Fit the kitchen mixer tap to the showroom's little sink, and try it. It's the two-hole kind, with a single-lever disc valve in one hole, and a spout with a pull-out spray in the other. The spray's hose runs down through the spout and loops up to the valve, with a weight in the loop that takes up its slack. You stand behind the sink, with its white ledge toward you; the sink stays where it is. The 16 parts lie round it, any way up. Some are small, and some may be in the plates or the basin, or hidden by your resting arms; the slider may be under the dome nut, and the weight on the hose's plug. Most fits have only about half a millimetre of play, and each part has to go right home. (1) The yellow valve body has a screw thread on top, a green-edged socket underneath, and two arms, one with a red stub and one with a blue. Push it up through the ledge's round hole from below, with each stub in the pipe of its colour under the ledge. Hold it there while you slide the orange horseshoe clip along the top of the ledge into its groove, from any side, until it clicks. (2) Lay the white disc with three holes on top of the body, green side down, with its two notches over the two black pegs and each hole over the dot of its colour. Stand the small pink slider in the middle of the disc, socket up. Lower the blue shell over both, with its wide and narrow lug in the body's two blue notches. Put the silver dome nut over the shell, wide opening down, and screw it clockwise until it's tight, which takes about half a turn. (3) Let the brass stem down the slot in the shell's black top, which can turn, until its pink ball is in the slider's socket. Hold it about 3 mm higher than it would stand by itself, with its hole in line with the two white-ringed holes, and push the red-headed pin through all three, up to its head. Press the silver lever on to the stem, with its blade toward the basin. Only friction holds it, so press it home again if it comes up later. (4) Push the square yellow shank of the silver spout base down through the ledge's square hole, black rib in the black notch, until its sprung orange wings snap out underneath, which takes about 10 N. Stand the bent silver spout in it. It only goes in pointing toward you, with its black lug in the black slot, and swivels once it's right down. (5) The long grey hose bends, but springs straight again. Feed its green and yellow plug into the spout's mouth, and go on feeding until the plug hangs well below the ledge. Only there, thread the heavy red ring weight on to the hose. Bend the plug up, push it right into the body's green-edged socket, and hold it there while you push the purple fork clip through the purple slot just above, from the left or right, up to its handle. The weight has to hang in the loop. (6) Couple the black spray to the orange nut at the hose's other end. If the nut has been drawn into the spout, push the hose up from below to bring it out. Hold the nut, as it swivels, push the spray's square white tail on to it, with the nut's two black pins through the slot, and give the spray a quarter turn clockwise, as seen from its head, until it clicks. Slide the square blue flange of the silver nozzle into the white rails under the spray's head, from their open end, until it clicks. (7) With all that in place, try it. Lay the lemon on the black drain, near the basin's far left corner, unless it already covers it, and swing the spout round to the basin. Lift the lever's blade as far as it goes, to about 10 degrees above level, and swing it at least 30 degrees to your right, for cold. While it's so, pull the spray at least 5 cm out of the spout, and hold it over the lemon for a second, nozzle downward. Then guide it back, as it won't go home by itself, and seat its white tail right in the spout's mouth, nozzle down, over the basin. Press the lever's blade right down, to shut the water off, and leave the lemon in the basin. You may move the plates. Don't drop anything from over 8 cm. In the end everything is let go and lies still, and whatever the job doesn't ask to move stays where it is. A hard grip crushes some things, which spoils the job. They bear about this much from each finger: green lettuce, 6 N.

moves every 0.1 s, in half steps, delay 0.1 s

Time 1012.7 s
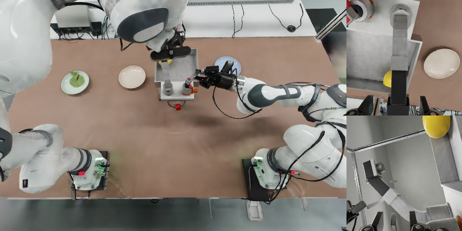C570 R523649359402487517484597483034e687665324 L489616363490592539402499479058e396568274

hold
hold
hold
hold
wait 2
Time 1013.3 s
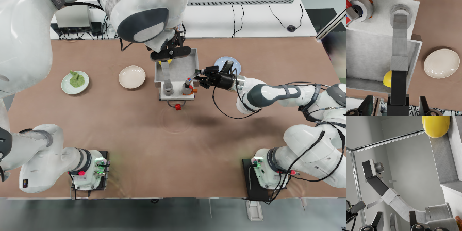C570 R523649359402487517484597484034e687664325 L489616363490592539402499479058e396568274

hold
hold
R512500503500500500516 L499492497500500500526
R522500506500500500516 L501484494500500500526
R547500512500500500515 L503468488500500500524
